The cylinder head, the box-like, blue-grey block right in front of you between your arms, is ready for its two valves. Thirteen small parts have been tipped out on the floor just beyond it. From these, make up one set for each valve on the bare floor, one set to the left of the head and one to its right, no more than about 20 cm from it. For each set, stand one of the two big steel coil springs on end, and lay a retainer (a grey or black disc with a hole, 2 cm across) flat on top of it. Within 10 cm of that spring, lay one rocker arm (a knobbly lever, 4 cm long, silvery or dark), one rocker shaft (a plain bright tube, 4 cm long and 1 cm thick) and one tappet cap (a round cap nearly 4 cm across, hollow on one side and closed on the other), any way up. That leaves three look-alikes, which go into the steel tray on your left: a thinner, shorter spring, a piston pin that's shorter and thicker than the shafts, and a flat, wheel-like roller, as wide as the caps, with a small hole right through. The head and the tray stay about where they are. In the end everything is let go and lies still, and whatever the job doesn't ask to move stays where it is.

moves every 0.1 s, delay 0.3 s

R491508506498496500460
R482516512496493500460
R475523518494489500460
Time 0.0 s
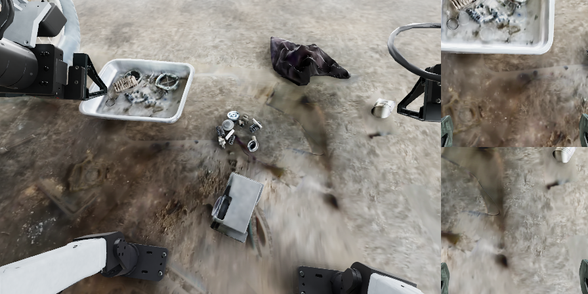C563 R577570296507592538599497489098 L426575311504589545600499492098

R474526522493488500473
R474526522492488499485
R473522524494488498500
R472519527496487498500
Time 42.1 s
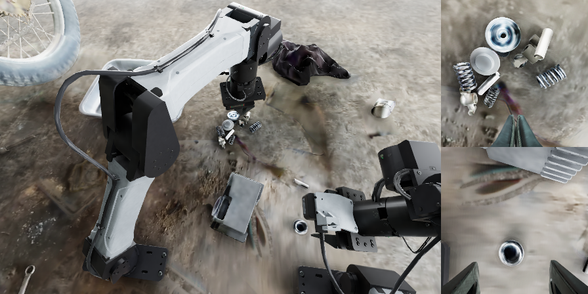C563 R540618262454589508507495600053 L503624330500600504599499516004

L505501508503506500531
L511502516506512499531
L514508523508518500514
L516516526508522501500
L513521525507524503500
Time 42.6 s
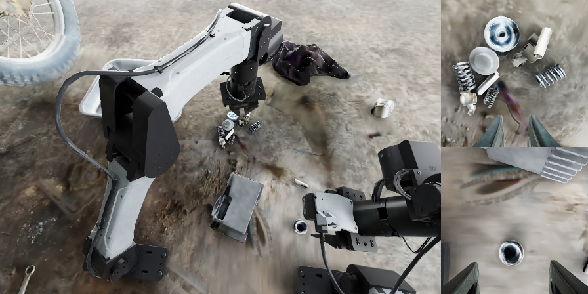C563 R540618262454589508507495600053 L504624330501600504599499515027

L512522525507525503500
L511517522507523502500
L509513520507520501500
L507508517506515501500
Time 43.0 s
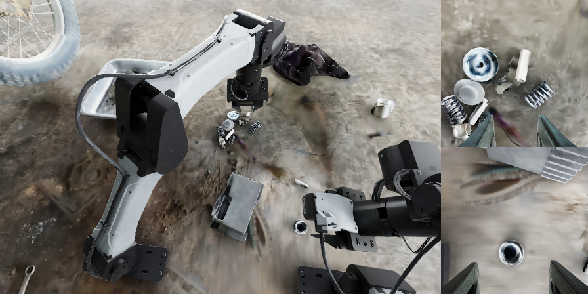C563 R540618262454589508507495600053 L507629337502599510600498496034

L504508514504512501500
L504507513504509501500
L505504514504507500500
L503503511503505500500
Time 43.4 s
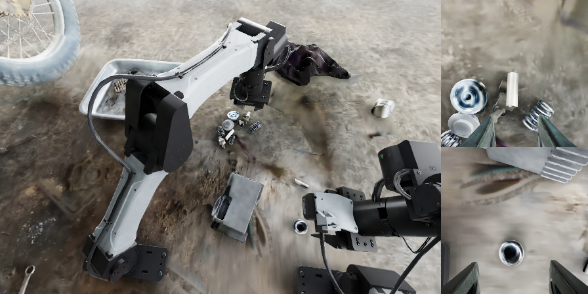C563 R540618262454589508507495600053 L509633342504599514597499478034

L500505508502503501500
L499508504
L498510503500501502500
L495512501
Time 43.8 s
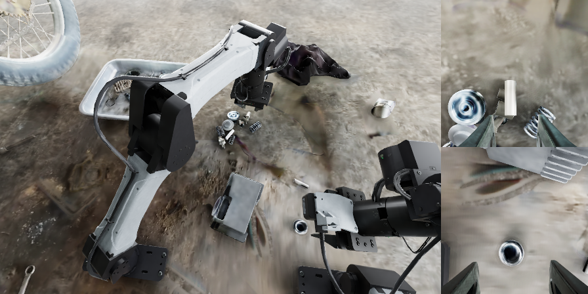C563 R540618262454589508507495600053 L510635343505599515596500472034

L494511501499501503500
L494513499498501503500
L495510500499501503500
L496509501
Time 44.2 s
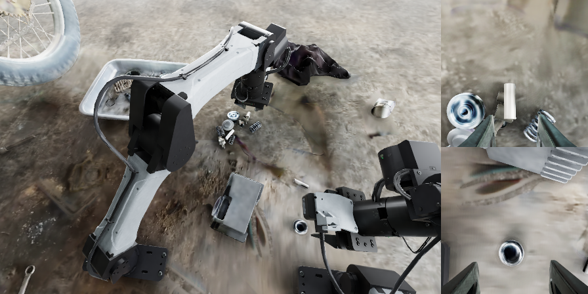C563 R540618262454589508507495600053 L510635344505599515596500471034

L496508501
L496508502
L496508502
L496508502
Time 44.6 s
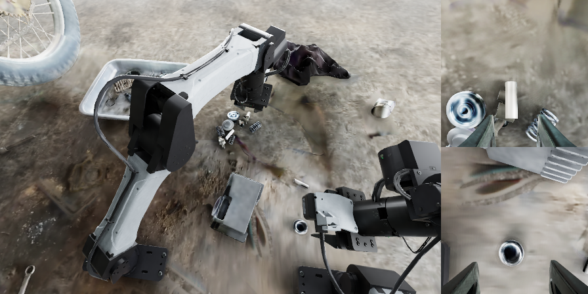C563 R540618262454589508507495600053 L510636343504599515596500471034

L497508501
L498507500
L499505500
L500503501
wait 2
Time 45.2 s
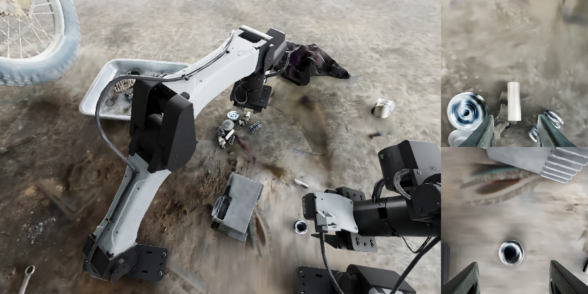C563 R540618262454589508507495600053 L509638343502599514595502470034

L501498501
L501498501
L501498501
L501498501
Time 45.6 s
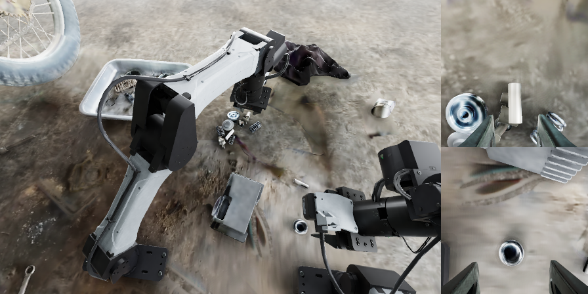C563 R540618262454589508507495600053 L509639343502599514595502470034

L501498501
L500498501
L501498501
L501498501
L501498501
L500498501
L501498501
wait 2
L502494504502499497500
L503489507505497494500
L501497504503497496500
L495503497
L495501497499498499500
L495500497
L496498498499498499500
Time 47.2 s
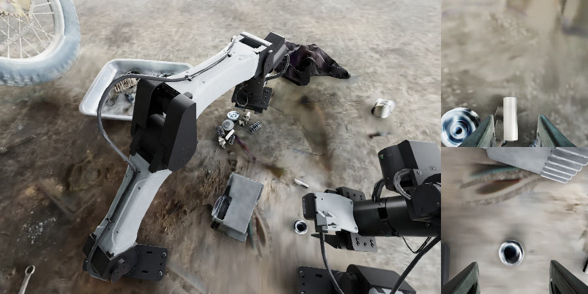C563 R540618262454589508507495600053 L511641345504598517595501470034

L495500497
L495500497
L495503497498498500500
L495503497498498500500
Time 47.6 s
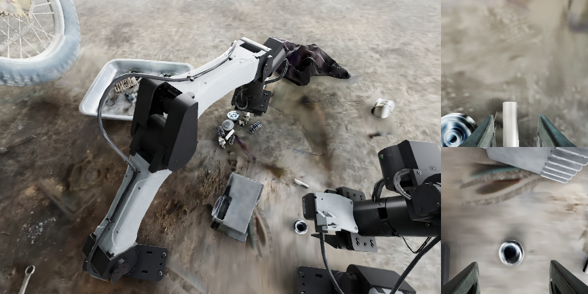C563 R540618262454589508507495600053 L510644345504599516595501470034

L496502498
L495502497
L495502497498498500500
L495501496497498500500
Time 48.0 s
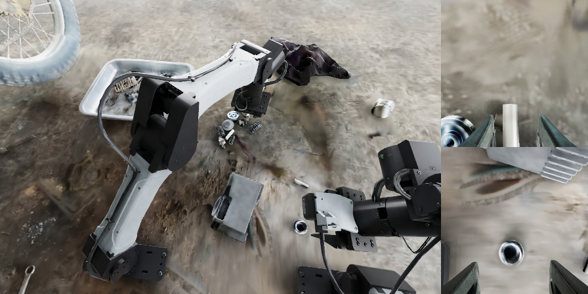C563 R540618262454589508507495600053 L510645345504599516595501470034

L495500497498498500500
L495500497
L496500497
L497499497
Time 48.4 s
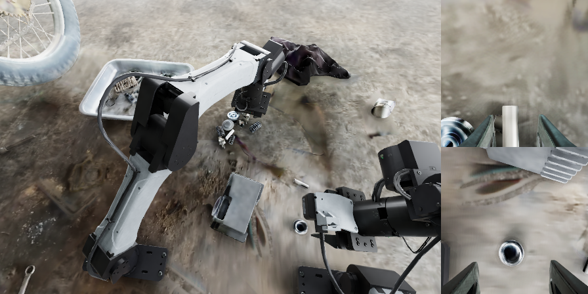C563 R540618262454589508507495600053 L510645345504599516595501470034

L499498498
L500498498
L500496499
L500496500
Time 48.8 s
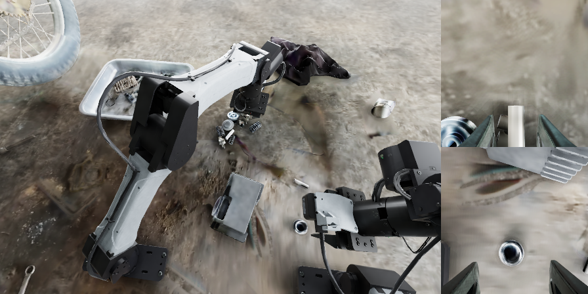C563 R540618262454589508507495600053 L509646345503599515596502472034

L500496500
L501495501
L501495501
L501495501
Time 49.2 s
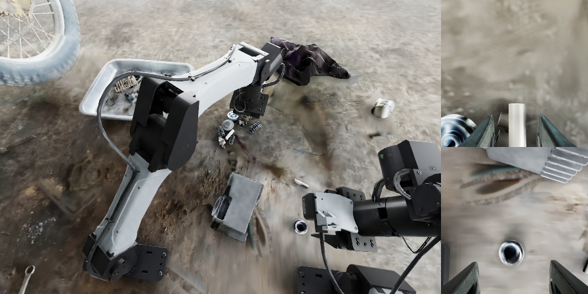C563 R540618262454589508507495600053 L509647344503599514596501472034

L501495501
L501495501
L501495501
L501496501
L501498501
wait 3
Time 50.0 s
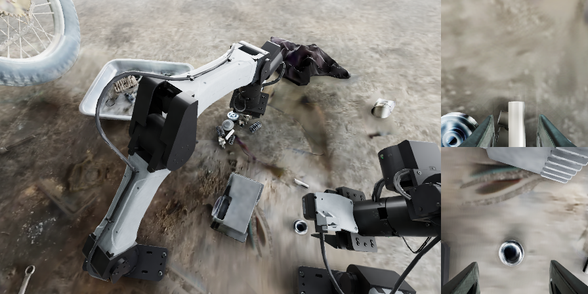C563 R540618262454589508507495600053 L509646344503599515596501472034

L500500500500500500472
L500500500500500500472
L500500500500500500489
hold
hold
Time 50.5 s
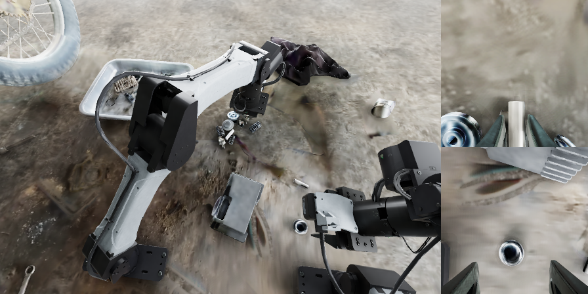C563 R540618262454589508507495600053 L509646344503599515596501472015

hold
L503477503503500498490
L505454506505500496490
L505456507504500497490
L506466507504500497490
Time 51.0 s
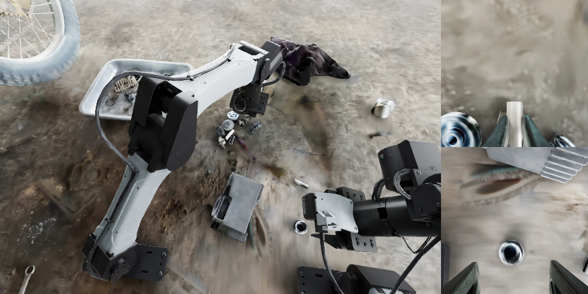C563 R540618262454589508507495600053 L509646344503599514596501472012

L504476505
L503480502
L504489504
L504505504500500500490
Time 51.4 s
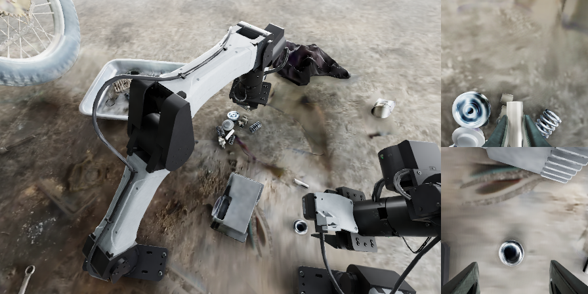C563 R540618262454589508507495600053 L509635344504599515596501472012

L501518500
L501519500498500502490
L500521499497500502490
L499523499497500503490
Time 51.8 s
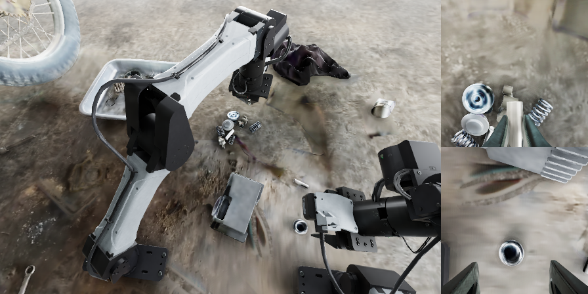C563 R540618262454589508507495600053 L509628344505598517596500472012

L500521499497500502490
L500520500497500502490
L500519499497500502490
L500519500497500502490
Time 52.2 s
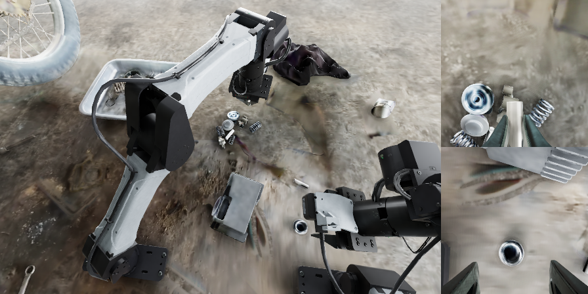C563 R540618262454589508507495600053 L509629344505599516596500472012

L500519500498500502490
L500519500498500502490
L499518499497500502490
L499515499497500502490
L499512499
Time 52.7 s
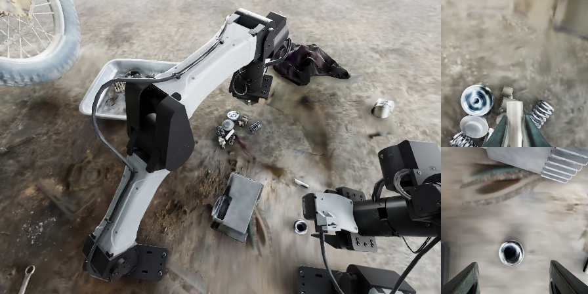C563 R540618262454589508507495600053 L509629344505598517596500472012

L500507500
hold
L500498501
L500497501
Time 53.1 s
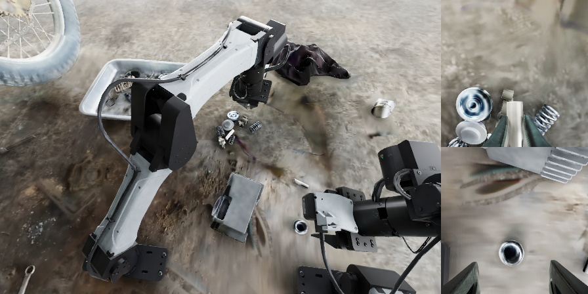C563 R540618262454589508507495600053 L509634344503599514596501472012

L500497501
L500497501
L501497501
L501497501
L501498501
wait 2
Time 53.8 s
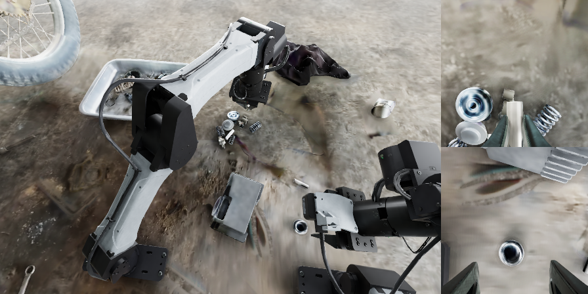C563 R540618262454589508507495600053 L509634344503599514596501472012

L493480504505500498490
L485461508509501495490
L470460510511501496490
L461458513512501495490
L456465512512501497490
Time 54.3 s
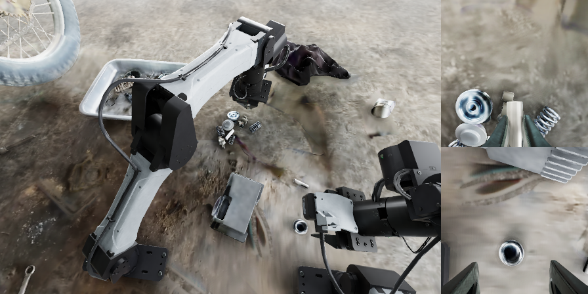C563 R540618262454589508507495600053 L508634344503599515596501472012

L454477510510502499490
L455485507509503500490
L456486507509504500490
L456483507509504499490
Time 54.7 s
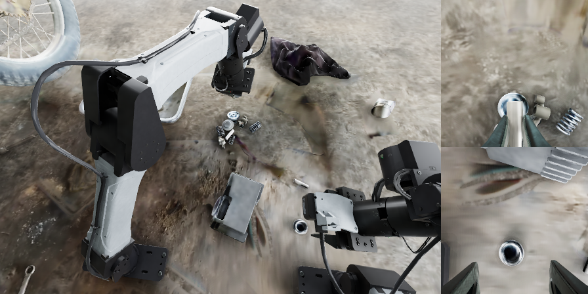C563 R540618262454589508507495600053 L497626351509596526597498475012

L457480508510504499490
L458480507510504499490
L474483502508505499490
L475484501507505499490
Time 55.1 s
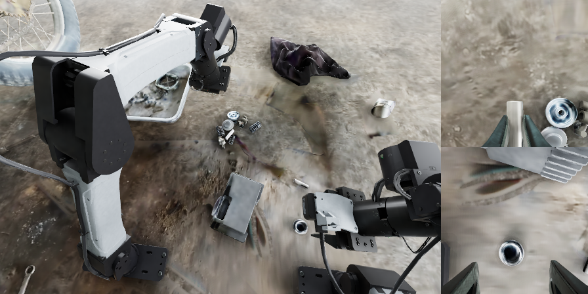C563 R540618262454589508507495600053 L482626356509594533597499476012

L472485503508505499490
L463484505509504499490
L471484502508504499490
L473483502508504499490
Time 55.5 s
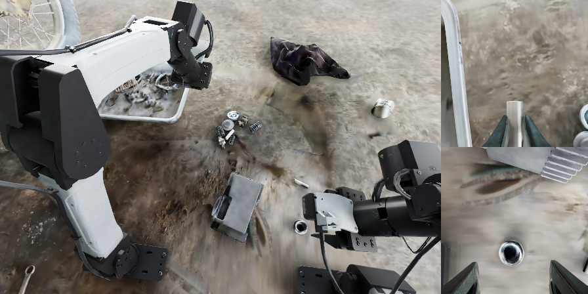C563 R540618262454589508507495600053 L471625360510591540597500475012

L472483503509505499490
L466483505509505499490
L473485501507504499490
L475490502508504499490
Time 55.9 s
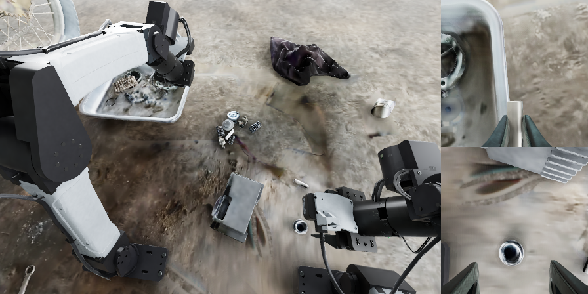C563 R540618262454589508507495600053 L460624364512588546597500476012

L475494503509505499490
L470498504509505499490
L475510500507504499490
L488522497505505499490
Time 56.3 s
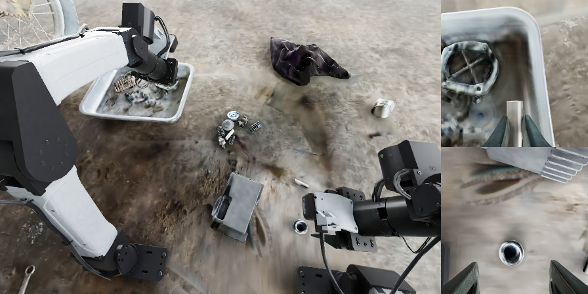C563 R540618262454589508507495600053 L449623368513585552597500476012

L499531493503505499490
L503530492501505499490
L501533491499504499490
L501535491499503499490
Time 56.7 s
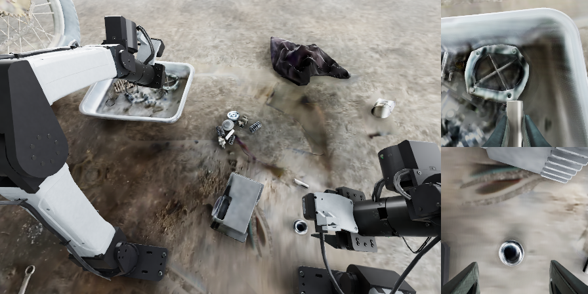C563 R540618262454589508507495600053 L440628371514579559597501476012

L501534491
L502530490498502500490
L501525491
L501521492
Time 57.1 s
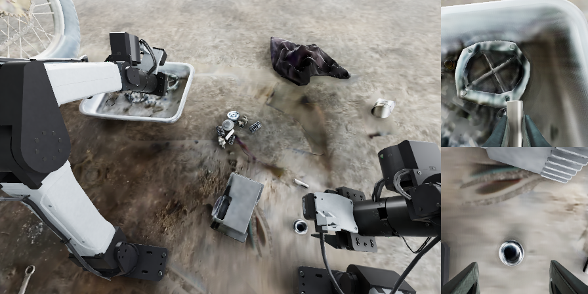C563 R540618262454589508507495600053 L440635372516577562597501474012

L501519492
L501519491
L501519491
L501519491
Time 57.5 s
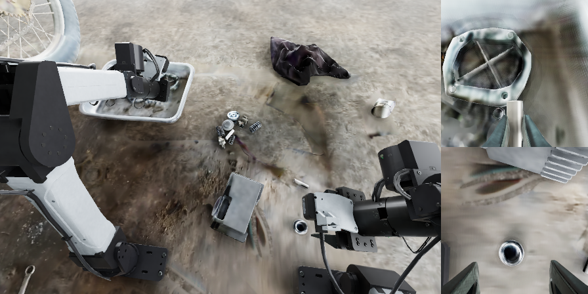C563 R540618262454589508507495600053 L440640372516577562597500474012

L501517491498502500490
L501515491
L501515491
L501514491
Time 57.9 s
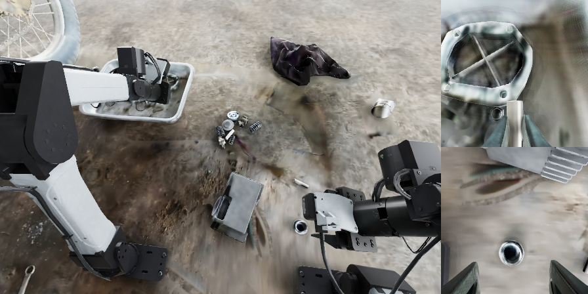C563 R540618262454589508507495600053 L440643372517577562597500474012

L501514491
L501514491
L501514491497501501490
L501514491497501501520
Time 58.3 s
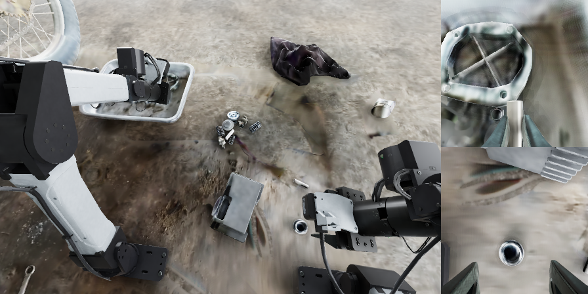C563 R540618262454589508507495600053 L440643372517576563596500474012

L500513491497501501520
L500512491497501501514
L500502497
L500497500
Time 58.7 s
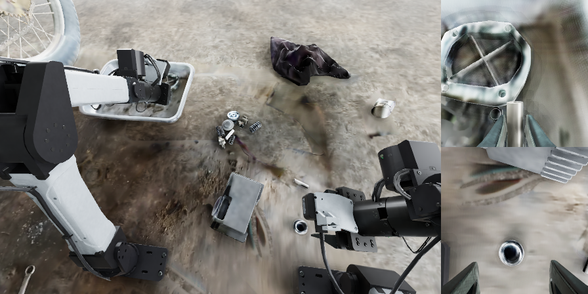C563 R540618262454589508507495600053 L440645371518576562596500473023

L500497500
L500497500
L500497500
L500497500
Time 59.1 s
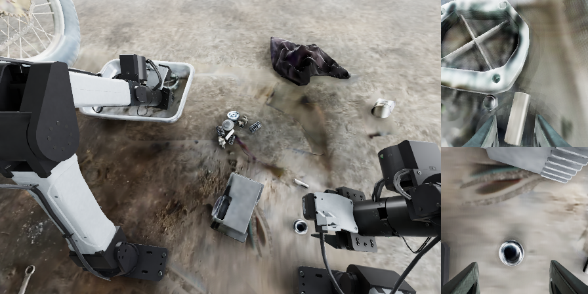C563 R540618262454589508507495600053 L440647369518578560596500472030

L500497500
L500497500
L500497500
L500497500
L500497500
L500498500
L500497500
L500498500
L500498501
L500498501
L500498501
L500498501
L500498501
L500498501
L500498501
L500498501
L500498501
L500498501
L500498501
L500498501
L500498501
L500498501
L500473505504500500500
L500448510508500499500
L504426512511503499500
L507412513512507499500
L521431506510510498500
L533455498508511498500
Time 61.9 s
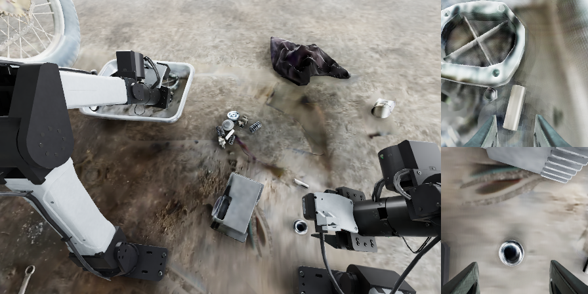C563 R540618262454589508507495600053 L440641368518578560596500472030

L541478490504512498500
L536492491501510498500
L538497492502510497500
L540501492503510497500
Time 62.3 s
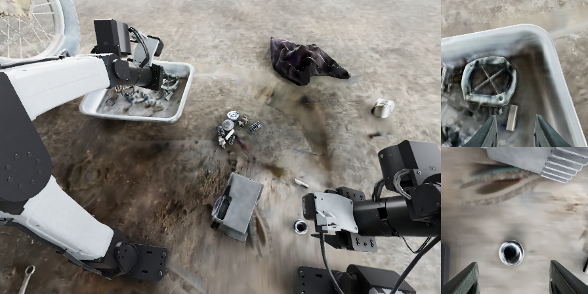C563 R540618262454589508507495600053 L444621369522572566594502466030

L549502491505511496500
L538501493504509497500
L535508492501508497500
L535514491500508497500
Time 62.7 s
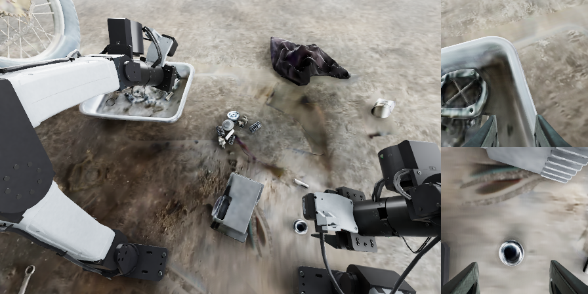C563 R540618262454589508507495600053 L455620367529570565591503458030

L542521489499509497500
L537523489497508497500
L537516487498508496500
L539511485500508496500
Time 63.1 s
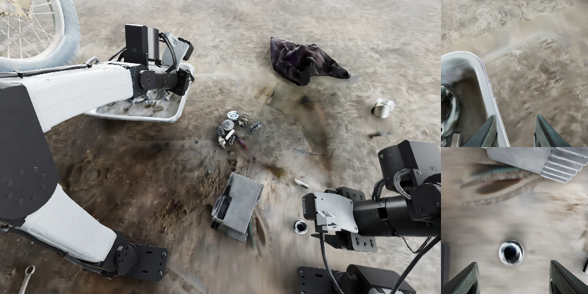C563 R540618262454589508507495600053 L466620366535567566587503450030

L545507481502509495500
L538504483501508496500
L535505481501507496500
L536504479502508495500
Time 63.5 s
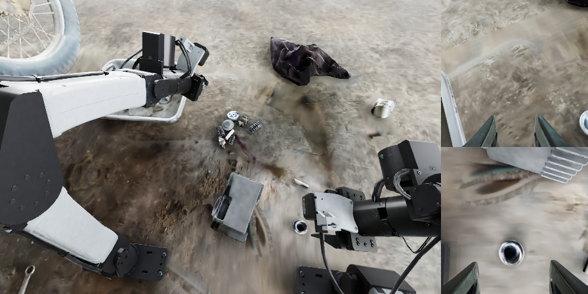C563 R540618262454589508507495600053 L477621363542564565582504443030

L541505474502509495500
L531504480500507496500
L530504479500507496500
L532503477501507495500
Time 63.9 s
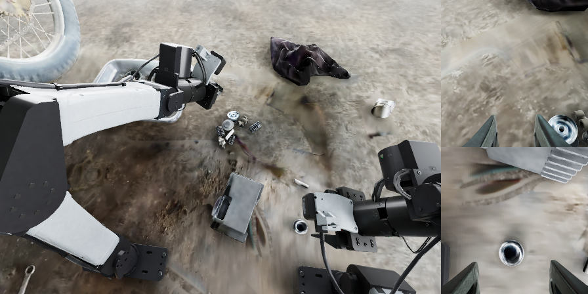C563 R540618262454589508507495600053 L489623358549561563577504436030

L539506471501509495500
L529505477500507496500
L525512480499506497500
L524519481498505498500
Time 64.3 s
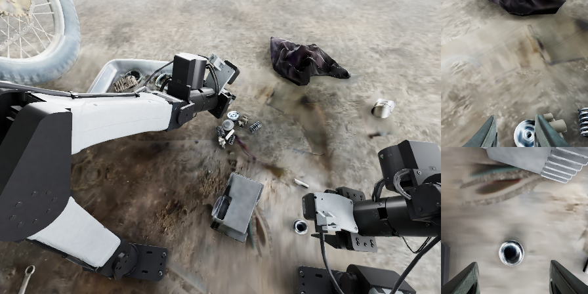C563 R540618262454589508507495600053 L499624351556558560572503430030

L527525478497506499500
L523529480495506500500
L518533483495504500500
L515532485495504500500
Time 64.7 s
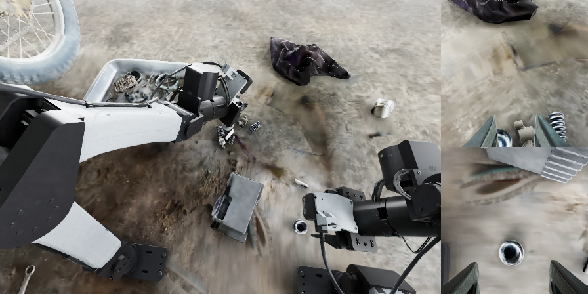C563 R540618262454589508507495600053 L507624346562554557566503425030

L515531485495504500500
L512526488495503501500
L509526490495502501500
L508526491496502501500
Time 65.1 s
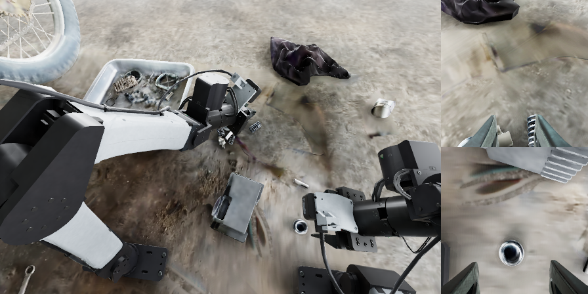C563 R540618262454589508507495600053 L512628342565553554563503422030

L507529491496502501500
L506528491495501501500
L505527492495501501500
L505526493495501501500
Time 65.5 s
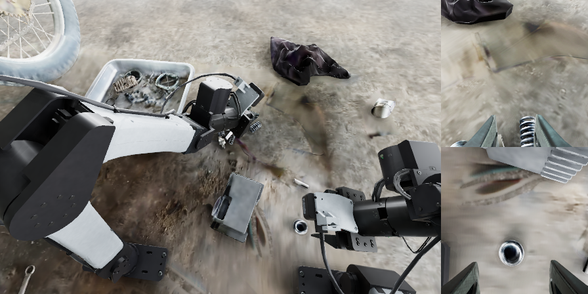C563 R540618262454589508507495600053 L514630341566553554562503421030

L505526493495501501500
L504526493495501501500
L504523493496501501500
L504522493496501501500
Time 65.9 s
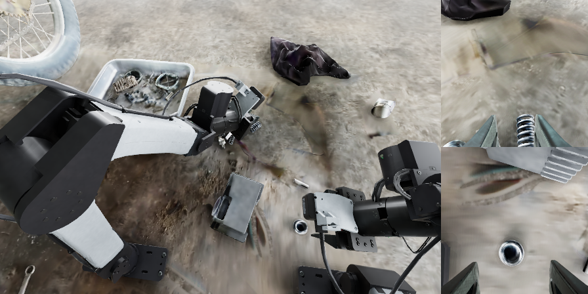C563 R540618262454589508507495600053 L515632340566553553561502421030

L504521493495501501500
L504521493495501501500
L504520493495501501500
L504520493495501502500
